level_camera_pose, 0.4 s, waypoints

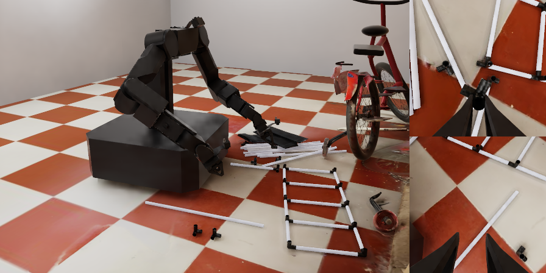R 61 659 1388, 52 80 29, 32 14 -94, 33. L 369 740 1917, 53 83 -16, 2 -20 -98, 14. Base. Camera 878, 0 34 94, 100 0 0
R515665597552580529532514406033 L592685729553583484502480402014 B500500500

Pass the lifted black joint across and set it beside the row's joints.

R527659612556563553560512421034 L582678711546574451457471414000
